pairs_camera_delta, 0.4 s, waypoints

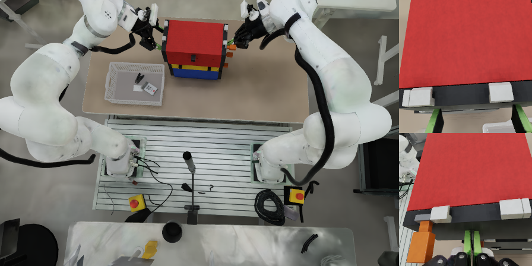R 131 -384 994, -77 24 60, 8 -88 46, 1. L -160 -405 1006, 66 21 72, -8 97 -21, 77. Camera 1164, 0 -22 -98

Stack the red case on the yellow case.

R: position x=+0 y=+0 z=+1 rotation rx=+0.1 ry=-0.3 rz=+0.2 grip=-1 | L: position x=+0 y=+1 z=+3 rotation rx=+0.0 ry=+0.4 rz=-0.3 grip=-1
